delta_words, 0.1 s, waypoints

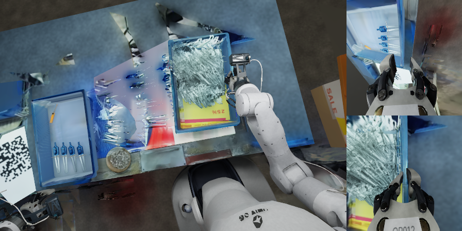R 181 827 280, -12 71 70, 99 10 7, 4. L -547 752 -223, 9 92 38, 19 36 -91, 36. Camera 896, -9 99 12, 100 9 0

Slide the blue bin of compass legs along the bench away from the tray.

R right 26 up 7 away 1 tipaway 1 cw 1 close 4 L right 0 tipaway 0 close 1
